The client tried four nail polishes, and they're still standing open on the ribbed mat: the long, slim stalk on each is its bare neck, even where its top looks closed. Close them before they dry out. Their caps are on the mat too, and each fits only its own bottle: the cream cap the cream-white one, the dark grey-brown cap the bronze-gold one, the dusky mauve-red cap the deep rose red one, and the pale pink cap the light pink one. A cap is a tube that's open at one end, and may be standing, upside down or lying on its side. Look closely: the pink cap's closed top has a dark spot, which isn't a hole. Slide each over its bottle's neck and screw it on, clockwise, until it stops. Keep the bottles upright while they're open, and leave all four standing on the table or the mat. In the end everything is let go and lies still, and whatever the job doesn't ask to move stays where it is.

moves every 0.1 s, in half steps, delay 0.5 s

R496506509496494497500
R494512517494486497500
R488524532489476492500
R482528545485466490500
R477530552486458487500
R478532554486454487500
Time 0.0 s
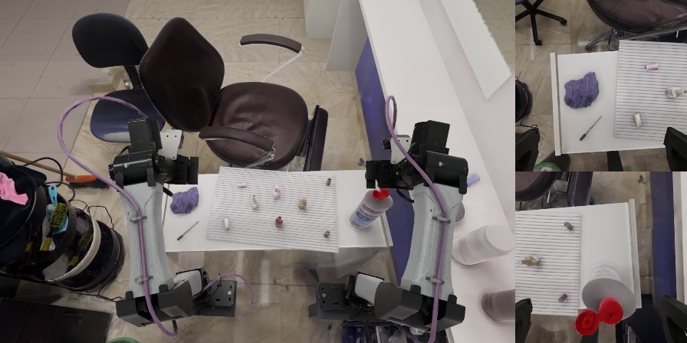C562 R581671336501591542600500498090 L442668339500588548600502497090

R476538550486452487460
R475542549486452487460
R472550548486452487466
R472554548486450487487
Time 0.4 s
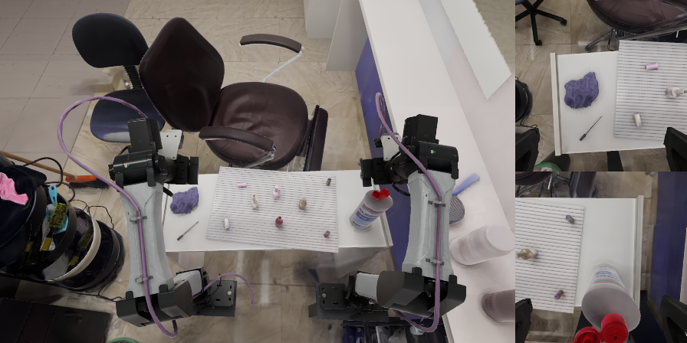C562 R578677341498594533599498512090 L442668339500588548600502497090

R471560546487450489493
R473564545487450489500
R481542531493464492500
R480546530493464492500
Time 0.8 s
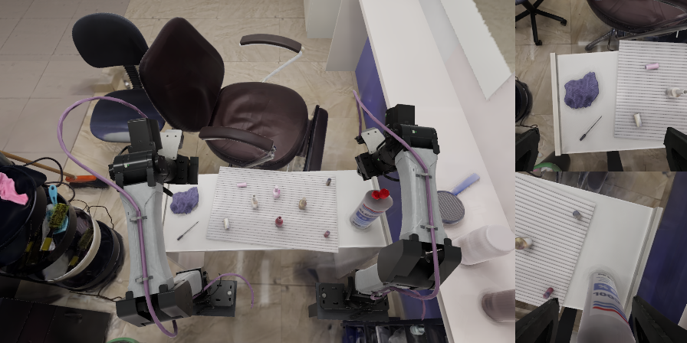C562 R574686349496597522594496534045 L442668339500588548600502497090

R477550529492464493500
R479550523490468494500
R477562524485466494500
R477564524487464493500
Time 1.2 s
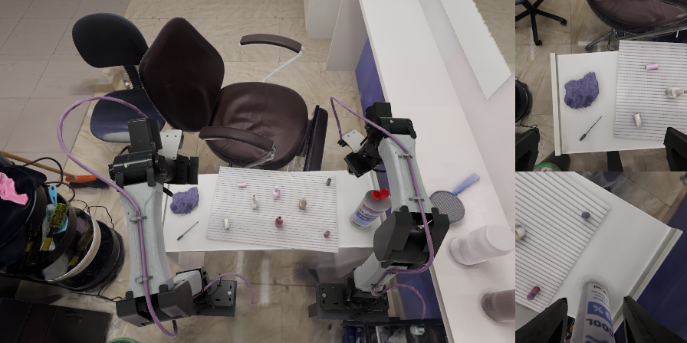C562 R570696355497599514585496553039 L442668339500588548600502497090

R478556522488466495500
R477560520489466497500
R480554518491470496500
R480552518491472496500
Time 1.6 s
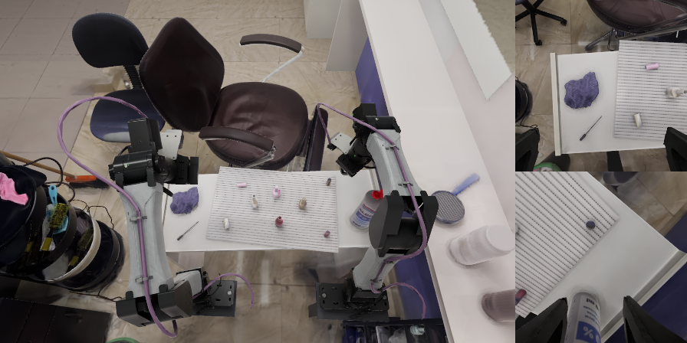C562 R566705359498600508574496567039 L442668339500588548600502497090

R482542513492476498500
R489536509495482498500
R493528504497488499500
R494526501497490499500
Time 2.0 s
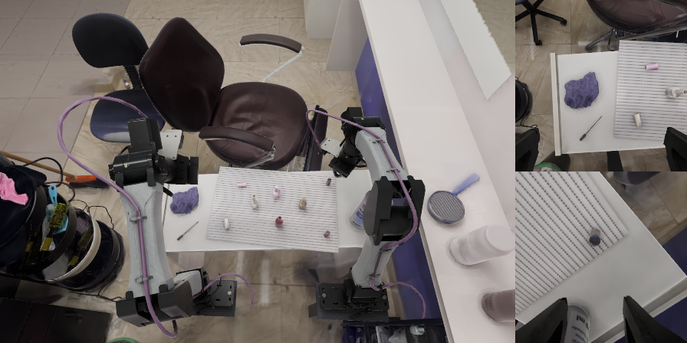C562 R563716363499600502563499577039 L442668339500588548600502497090

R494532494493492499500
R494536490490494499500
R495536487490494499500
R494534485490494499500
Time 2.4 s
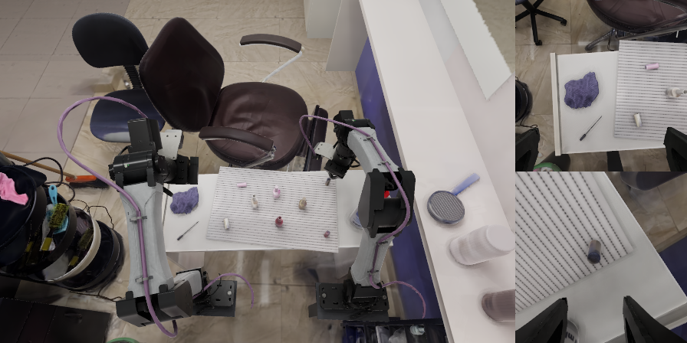C562 R561721365500600500557500582039 L442668339500588548600502497090

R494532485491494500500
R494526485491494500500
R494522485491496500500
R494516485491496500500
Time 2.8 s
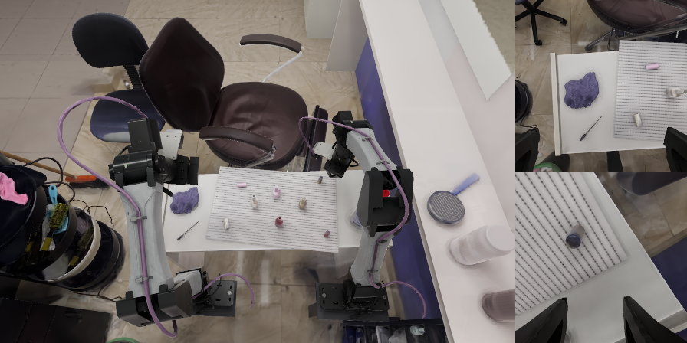C562 R561724367500600502555498584039 L442668339500588548600502497090

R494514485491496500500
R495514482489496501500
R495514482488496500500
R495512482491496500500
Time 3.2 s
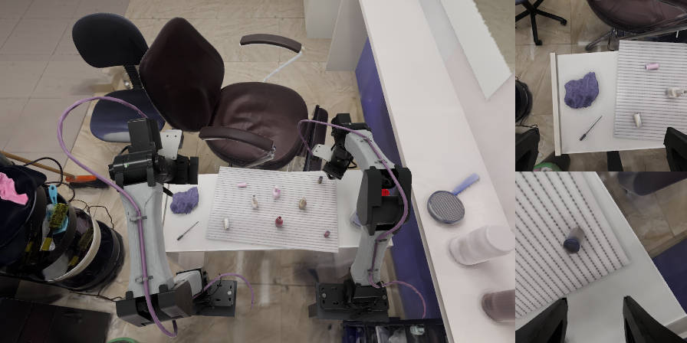C562 R561727367501600502554498584039 L442668339500588548600502497090

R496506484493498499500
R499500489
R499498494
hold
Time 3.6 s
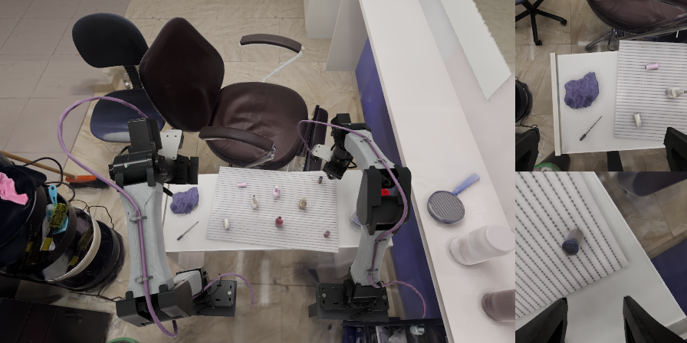C562 R561728367501600501553499584039 L442668339500588548600502497090

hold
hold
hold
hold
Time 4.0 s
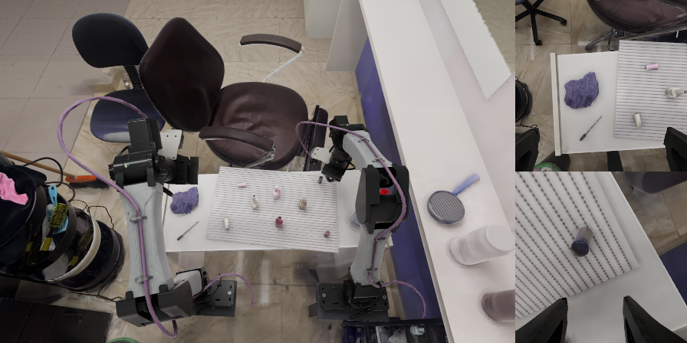C562 R560729365501600498552501585039 L442668339500588548600502497090

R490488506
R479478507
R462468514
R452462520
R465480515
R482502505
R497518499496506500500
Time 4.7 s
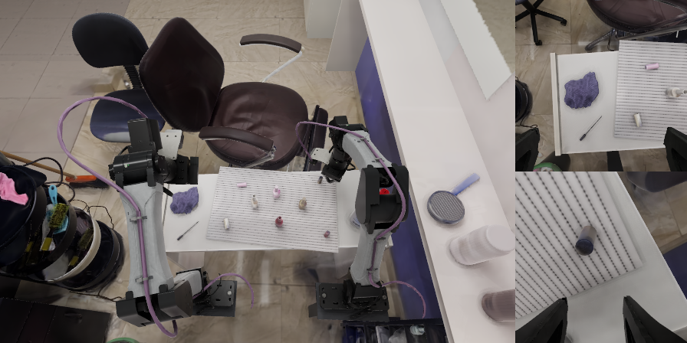C562 R559728364501600497552502586039 L442668339500588548600502497090

R501522502497506499500
R502524503
R502524503
R503520505
